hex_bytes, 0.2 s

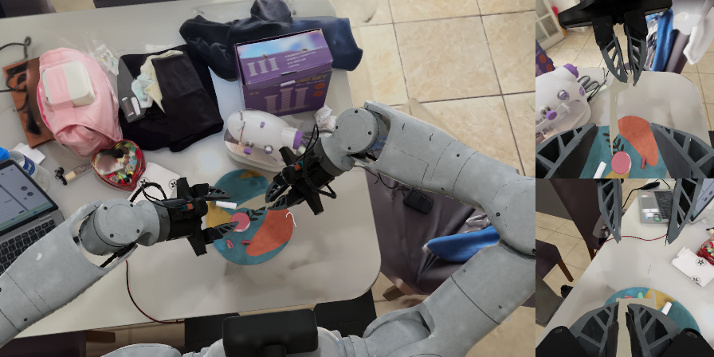R -5 988 285, -68 66 -34, -44 0 90, 8. L -93 968 264, 72 63 29, 28 11 -95, 50. Camera 1214, -2 95 32, 100 2 0

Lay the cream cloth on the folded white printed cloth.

81D82B8227FB818809FFF8008008008008008005D1
